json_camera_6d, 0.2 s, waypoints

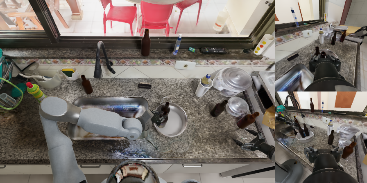R 562 235 966, -42 -30 85, 86 -42 28, 102. L 165 132 1047, 65 -15 74, 61 68 -40, 26. Camera 1151, 1 -52 -85
{"right": {"position": [0.562, 0.235, 0.966], "rotation": [-0.271, -0.857, -0.438, 0.865, -0.416, 0.281], "gripper": 0.102}, "left": {"position": [0.165, 0.132, 1.047], "rotation": [0.448, -0.717, -0.535, 0.612, 0.681, -0.401], "gripper": 0.026}}

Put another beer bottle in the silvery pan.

{"right": {"position": [0.562, 0.235, 0.966], "rotation": [-0.271, -0.857, -0.438, 0.865, -0.416, 0.281], "gripper": 0.102}, "left": {"position": [0.165, 0.135, 1.049], "rotation": [0.452, -0.717, -0.530, 0.611, 0.682, -0.402], "gripper": 0.000}}
